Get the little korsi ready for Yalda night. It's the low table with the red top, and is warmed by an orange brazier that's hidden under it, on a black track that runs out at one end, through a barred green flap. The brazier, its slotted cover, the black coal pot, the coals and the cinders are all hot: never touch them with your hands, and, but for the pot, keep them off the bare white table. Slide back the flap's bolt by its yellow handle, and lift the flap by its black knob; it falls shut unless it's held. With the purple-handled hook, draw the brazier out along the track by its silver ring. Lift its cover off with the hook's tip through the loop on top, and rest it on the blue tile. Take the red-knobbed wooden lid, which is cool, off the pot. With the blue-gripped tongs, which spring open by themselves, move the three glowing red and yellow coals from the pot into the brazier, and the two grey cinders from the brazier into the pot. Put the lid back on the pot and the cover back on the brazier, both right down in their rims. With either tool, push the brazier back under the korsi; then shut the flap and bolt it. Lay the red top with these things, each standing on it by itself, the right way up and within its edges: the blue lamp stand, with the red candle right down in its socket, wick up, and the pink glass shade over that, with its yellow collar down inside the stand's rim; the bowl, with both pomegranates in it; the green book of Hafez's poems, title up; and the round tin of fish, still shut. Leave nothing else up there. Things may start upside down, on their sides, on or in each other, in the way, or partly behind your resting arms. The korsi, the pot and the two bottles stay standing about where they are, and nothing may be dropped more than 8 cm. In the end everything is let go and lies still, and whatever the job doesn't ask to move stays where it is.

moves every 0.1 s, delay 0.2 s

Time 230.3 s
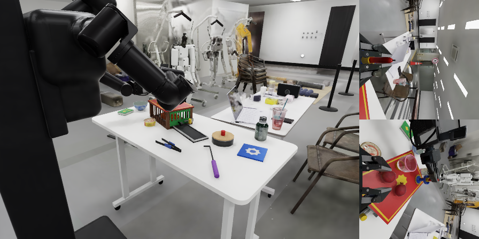C521 R479581573507554584600500492038e490548444 L483575627594500535535499406014e370539567

L500502500
L500504500
L500505500
L500505500
L500503500500500500519
L500501500500500500519
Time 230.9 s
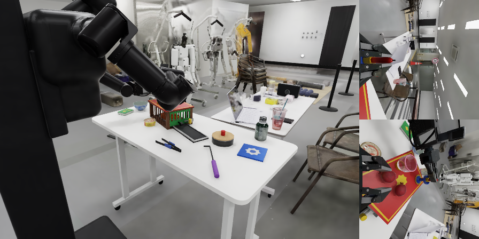C521 R479581573507554584600500492038e490548444 L483577627594500535535499406015e371540566

L500500500500500500516
hold
hold
hold
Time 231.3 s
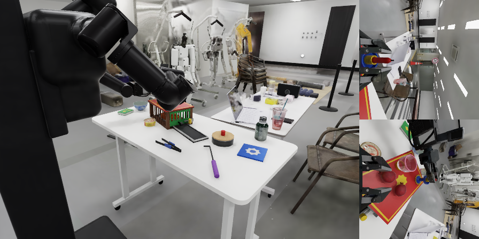C521 R479581573507554584600500492038e490548443 L483577627594500535535499406031e370540566

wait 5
R503499495500501500500 L495500499
R505499490 L491500497
R511498478499504501500 L483500494
R515498469499506501500 L479499489
R511498478500504500500 L485500492
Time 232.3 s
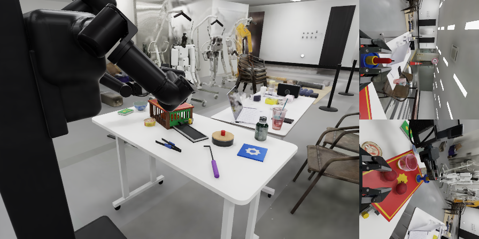C521 R482580567509555583599500489038e491548439 L479576626594500535535499406031e365539567

R510499478500503500500 L487495490499501502511
R512497472500505500500 L486490486499502503511
R517498466499506500500 L482486486499502504508
R509499479500503500500 L490491491
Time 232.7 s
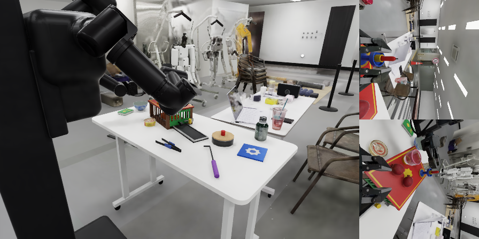C521 R487579556515555582598500482038e493548429 L473574621594503534534499406040e356535570

R511499479500504500500 L492490487500502503519
R513498472500505501500 L490489481499502506518
R517497466499506500500 L487485479498503507513
R510499479499504500500 L493489486499502504500
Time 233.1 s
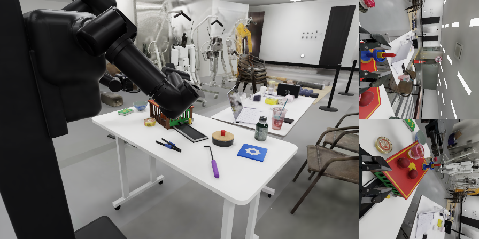C521 R491578548519555581597501477038e493548421 L469571617594509533533500406056e348529572

R509498479500503500500e497500480 L493496485499502504518
R513497472500505500500e497498472 L491503479498503507517
R517498465499506500500 L489502476498503508512
R510499478500503500500 L493500485499502505500
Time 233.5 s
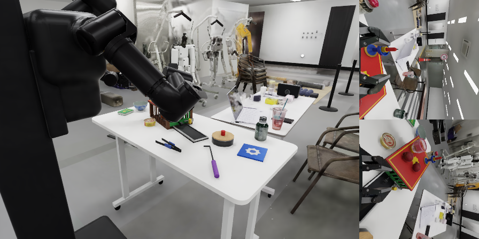C521 R496577537524556580596500471038e494546411 L465569609594517529530500404073e340523573

R510499478500504500500 L494509486499502504510
R512498472500505501500 L492519483498502506509
R517498466499506500500 L490525477498503508507
R511499478499504500500 L493515486499502505500e493503496
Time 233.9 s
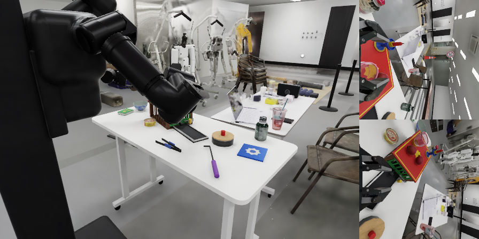C521 R501576526530556578593501464038e494542400 L462573602593526525526500403084e336520573

R510499478499503500500 L494515491499501503500e495505496
R512497472500504500500 L494518491499501503500
R516498465499506500500 L494523488499502504500
R509501477499504500500 L497515492499501503500
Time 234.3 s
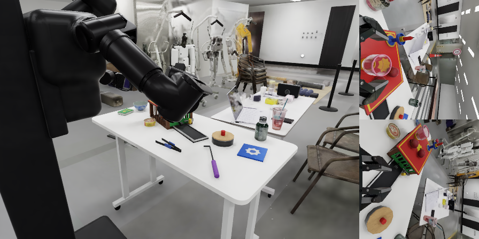C521 R506574515534556576591501458038e494536390 L460579597592531523524500403085e335521572

R510500478499504500500 L497511495
R512498472499505500500 L498509496500500502500
R517497465499506499500 L498511494
R509500477499503500500 L499507496
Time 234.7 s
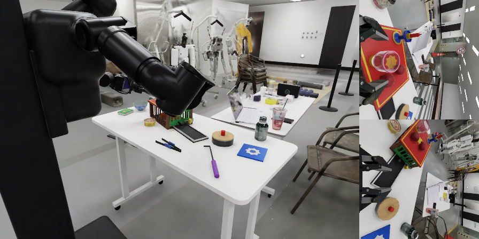C521 R510573507539556573588501453038e494528382 L459583595592533522524500403085e335522572

R508502477498503500500 L499504498
R511499472499504501500e503461485
R514499468499505500500
R508502477498503500500
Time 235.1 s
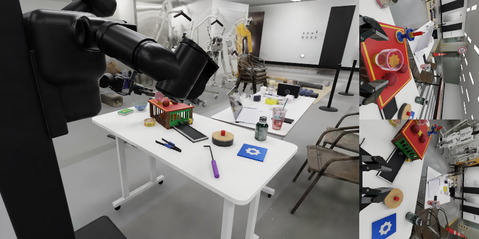C521 R516572496543556571585501447038e495514376 L459584595591534522524500403085e335522571

R504504481497502500500
R506501483
R505502483499502500500
R504503485
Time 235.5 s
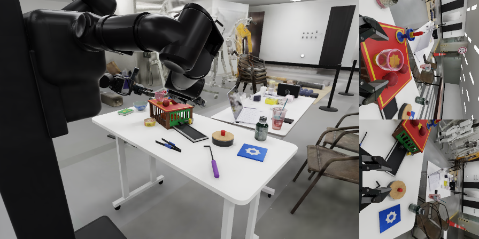C521 R519571488547556568583500444038e497499375 L459585595591534522524500403085e335522571

R503503488499501501500
R502502492
R502501493499501500500
R502500493
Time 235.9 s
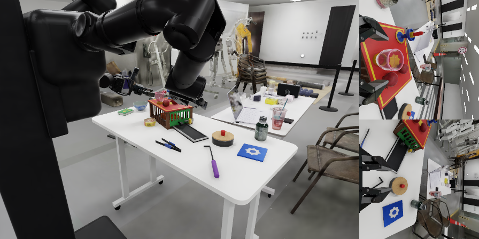C521 R521571484547557567582500442038e499489377 L459585595591534522524500403085e335522571

R502500493499502500500
R502500493
R501499496
R500500498
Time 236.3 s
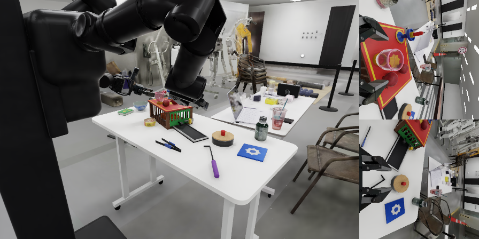C521 R522571481549557566580499440038e499486378 L459585595591534522524500403085e335522571

hold
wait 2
L504501501
L507503502
L514505504
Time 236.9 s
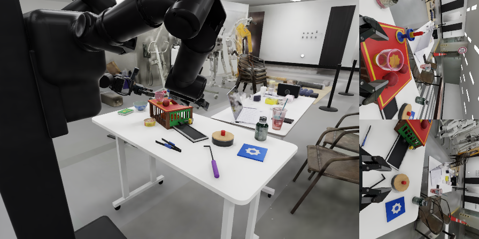C521 R522571481549558565580499440038e499485378 L459585595591534522524500403085e337523572

L519507506
L520505506
L518504506
L513502504
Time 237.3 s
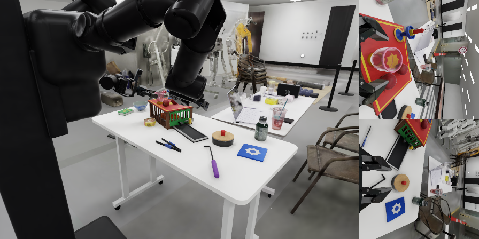C521 R522571481549558565580499440038e499485378 L465588596591534522524500403085e341526572

L509501503
L504500502499501500460
L502499501499501500460
L501498502500500500460
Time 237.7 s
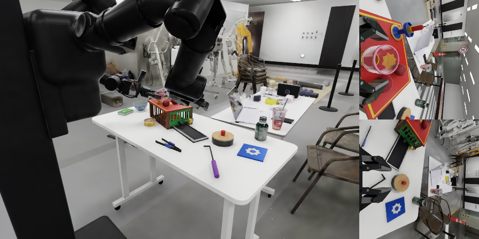C521 R522571481549558565580499440038e499485378 L469589597592534521523500403076e344528572

L501498501500500500460
L501498501500500500460
L501498501500500500460
L500495501
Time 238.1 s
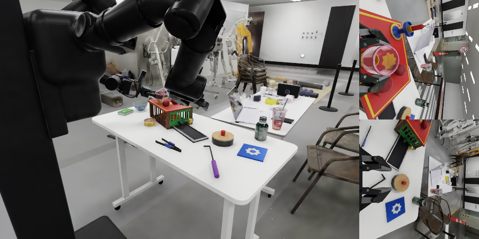C521 R522571481549558566580499440038e499485378 L469589597591534521523500403060e345527572

L500492500
L500486500
L500481501
L500482502
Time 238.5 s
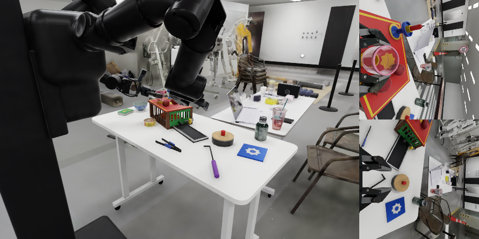C521 R522571481549558565580499440038e499485378 L469586597591535521523500403060e344526573

L500486501
L500494500
L500497500
hold
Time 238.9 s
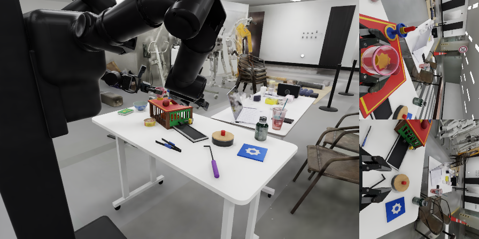C521 R522571481549558566580499440038e499485378 L469582597592534521522500403060e342524573

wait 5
R497501505 L501495504
R495501511500499500500 L503490507
R489502522501497500500 L507478513
R486502529501497500500 L510471516
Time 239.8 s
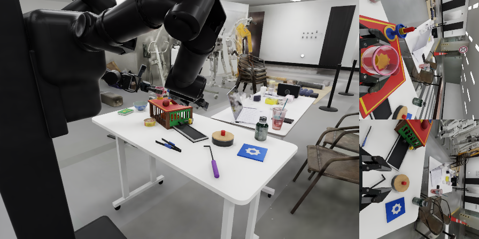C521 R521572482548558566581499441038e498490377 L469580598591535521523500403060e342523574

R491500521 L508477513
R492497523503499500500 L508478514
R488499529501497500500 L509478518
R486499535502498501500 L513469523
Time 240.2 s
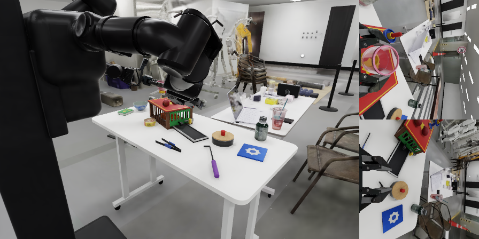C521 R515574493544559568584499446038e494513376 L473571604591535521523499403060e344519575

R486497537503497500500 L515471524500500500490
R484499537502497500500 L515475525
R484500536502497499500 L516475527
R491498523 L510485516
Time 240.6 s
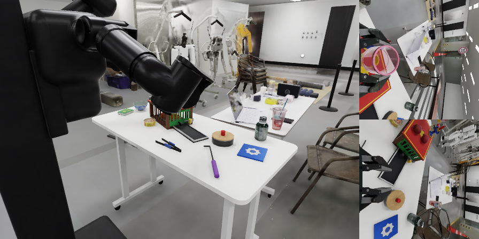C521 R509575504542558570586500449038e491530381 L478561613591536521523499403060e347516577

R490500521501498500500 L510490516
R488503527500497500500 L512494519
R482503534500496501500 L514490525500499501490
R491500522 L509493515
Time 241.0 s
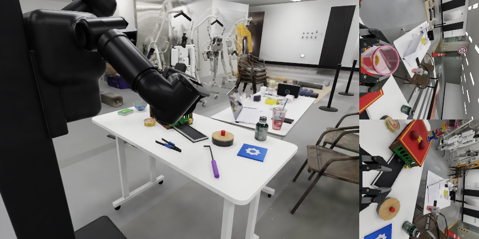C521 R503575516538557572589500453038e490541391 L483557621591536521523499403060e353515578

R490500522501498500500 L507496510e509506499
R487503527500498499500 L506502510e510508499
R482503534500497500500 L507503512
R490500522 L504503507
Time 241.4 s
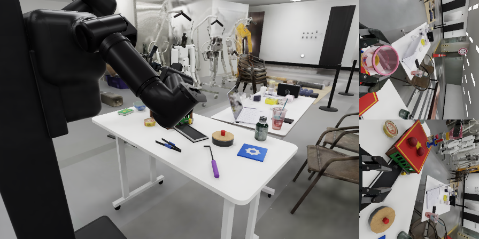C521 R499576527536557574590500457038e490547402 L486555627591536522524499403060e358516578

R490500521501498500500 L503502503
R487503527500497499500 L502502501
R481504534500496500500 L502503500
R489501521e493509521 L501503500
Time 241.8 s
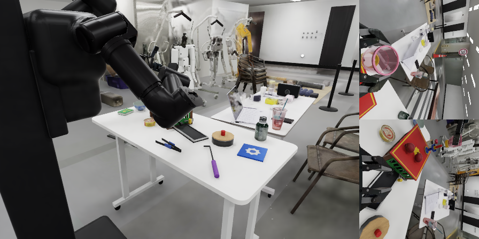C521 R494577537533557575592500460038e489551412 L486556628591536522524499403060e360517578

R489501521501497500500e492508520 L501503499
R487503527500497500500 L501502499
R481504533500496501500 L501501499
R488501521
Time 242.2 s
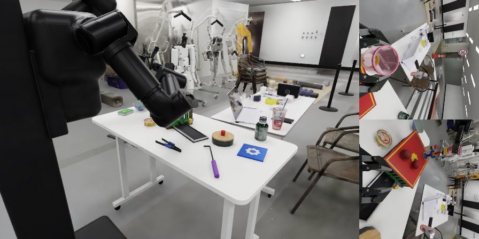C521 R489578547530557577593500464038e486554422 L487556628591536522524499403060e361517578

R489501521500498500500
R487503528500497500500
R481503534500496500500
R488502521
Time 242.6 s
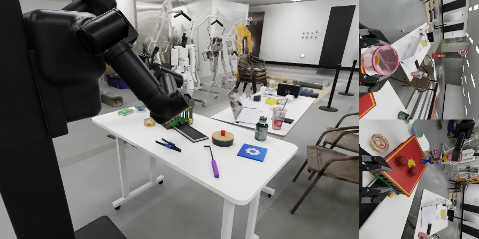C521 R485579555527556578595500467038e485555430 L487556628591536522524500403060e361517578

R488501521500497500500
R487503527500497500500
R483502530500497500500
R488501521
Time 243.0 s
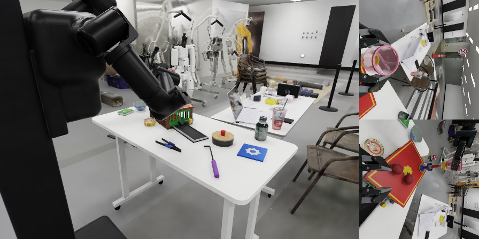C521 R480580565524556579596500471038e483555440 L487556628591536522524500403060e361517578

R491501517500498500500
R492501516
R491501515501498500500
R493501512e503493511
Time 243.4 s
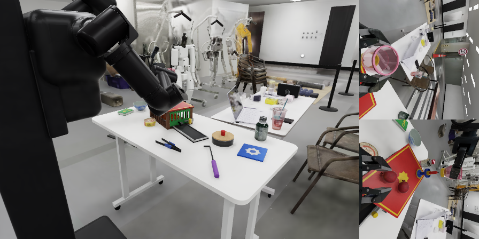C521 R476581573522557580596500474038e481553447 L487556628591536522524500403060e361517578

R495502509e505492509
R498501507499499499500
R498501506
R496500507
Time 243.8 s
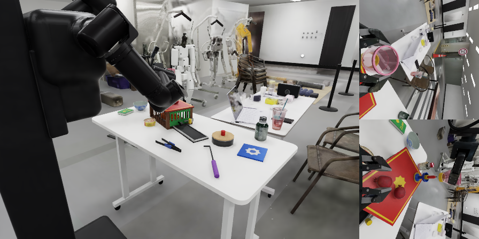C521 R474581577520556580597500476038e481552451 L487556628591536522524500403060e361517578

R495501507
R496501507500499500500
R497500505e506493505
R499500502e507493502
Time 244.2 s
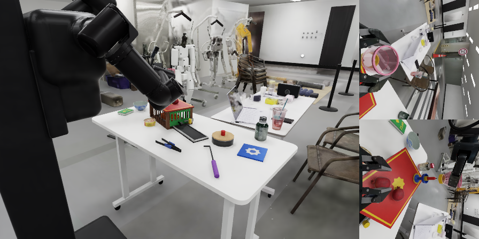C521 R472581580519556580597500477038e481550453 L487556628591536522524500403060e361517578

R503500500
R502501500
hold
hold
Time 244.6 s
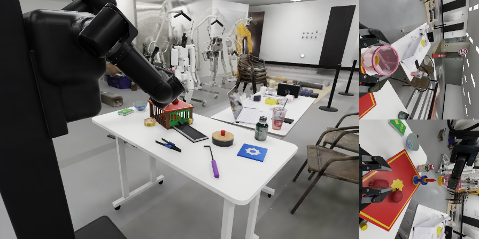C521 R472581580519556581597500477038e482549454 L487556628591536522524500403060e361517578

hold
hold
L499503500
L499506501
L499515501499500503490
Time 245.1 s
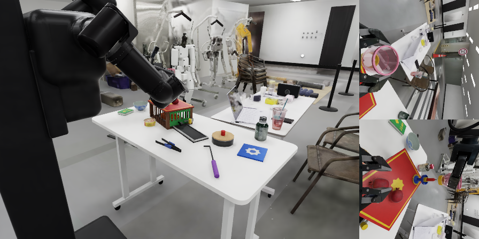C521 R472581580519556580597500477038e482549454 L487556628591536522524500403060e361517577

L501521501498500506490
L502524501498500508490
L503522501498500508490
L502522501498500508490
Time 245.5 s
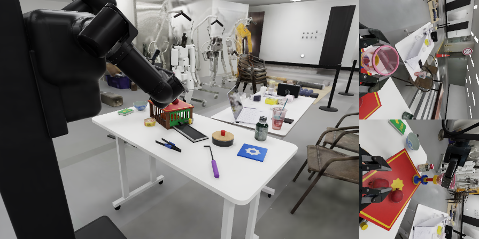C521 R472581580519556580597500477038e482549454 L487564628588543521523499403060e364518577

L502520501498500507490
L501512501499500504490
L501507501
L500508501500500501490
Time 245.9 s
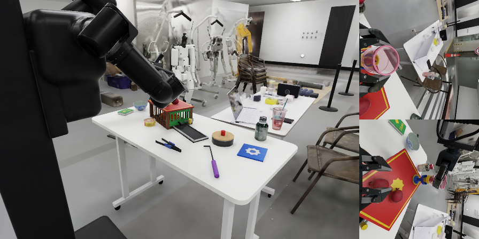C521 R472581580519556580597500477038e482549454 L488572628584551519523499403060e369518577

L500508500
L500507500
L501505501
L502503501
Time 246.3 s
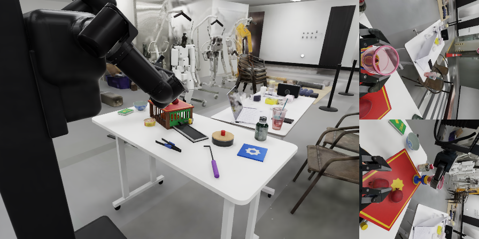C521 R472581580519556580597500477038e482549454 L488575629583552519523499403060e371519576

L502500501500500499490
L501500501501500497490
L499501500501499495490
L497501500501499493490
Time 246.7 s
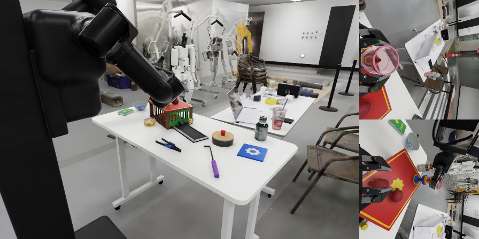C521 R472581580519556580597500477038e482549454 L489575629585549520523499403060e370521576

L495501500502500492490
L495501500502500493490
L495502499501500494490
L496501499501500494490
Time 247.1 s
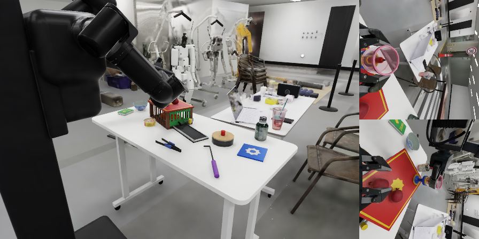C521 R472581580519556580597500477038e482549454 L488575629589540521523499403060e368524575

L496502500501499496490
L496503501
L497502501
L498502501
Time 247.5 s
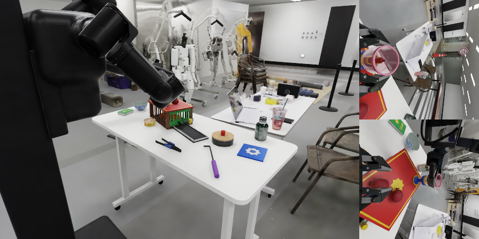C521 R472581580519556580597500477038e482549454 L487576628591535521523499403060e366526574

L498502501
L498502501
L498502501
L498502501
L499502501
L499501500
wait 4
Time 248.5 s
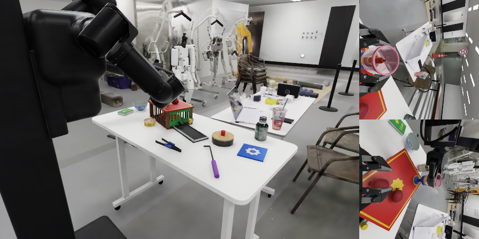C521 R472581580519556580597500477038e482549454 L487576628591535522524499403060e366526574

L499501500500500500518
L499501500500500500518
L500501500500500500516
L502497500500501499505
L502496500
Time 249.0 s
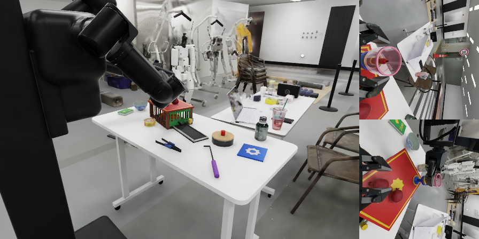C521 R472581580519556580597500477038e482549454 L486577628591536522524499403076e366527574

L503496499
L502498499
L502499499
hold
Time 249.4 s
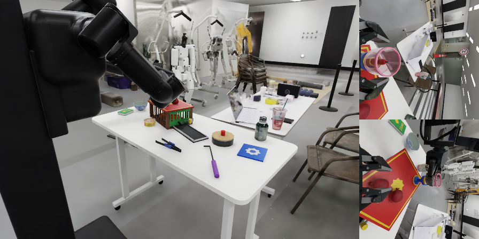C521 R472581580519556580597500477038e482549454 L486576629591535522523499403076e366527574

hold
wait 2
R503499494 L496498499
R505498489 L492496498
R510497478501500500500 L483495498
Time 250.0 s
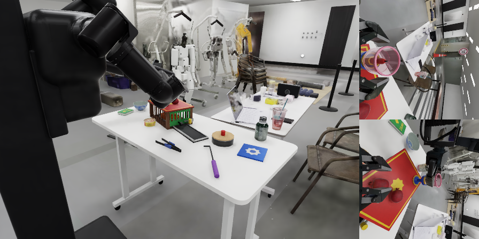C521 R472581579519556581597500477038e484549452 L486576628591535521523499403076e364526574

R513496470 L476496496500500501500
R516496465 L473499497501501504500
R516495465501500499500 L474503498501501506500
R516495467 L476503499501501506500
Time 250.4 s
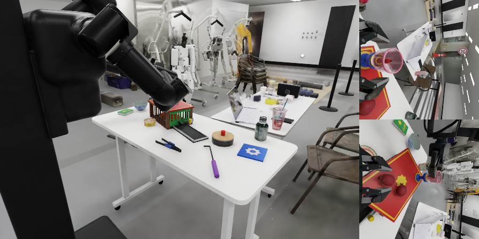C521 R476579570519555581597500477038e487550444 L478574627591536521522500402076e357524575

R515496466 L476507501501503507494
R515495466501499500500 L476511503502504510494
R515495466 L476513505502503511500
R515495465 L477512505502503510494
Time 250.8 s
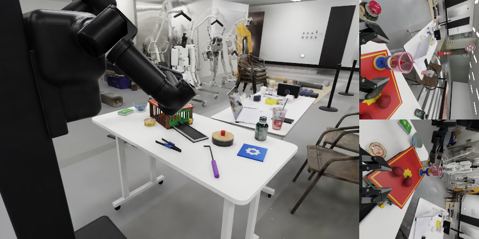C521 R482576555519554582598500478038e493548428 L468577628586547518517505402072e350520576

R514494465501500500500 L477514506502504511495
R515495466 L477516506502504512500
R515496465501499500500 L476515508502503512494
R515495465 L475515507502504512495
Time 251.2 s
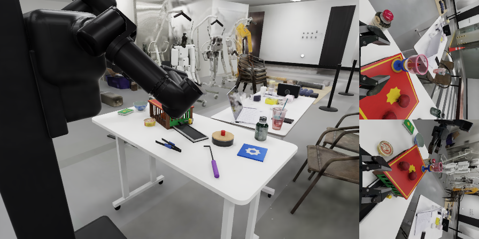C521 R487574541518552583598500479038e496543413 L459583629579560514510510401066e349517577

R515495465 L476515507502504512500
R514495465501500500500 L476515508503503512494
R514495465 L475516508503503512495
R514497465 L476515507502504511500
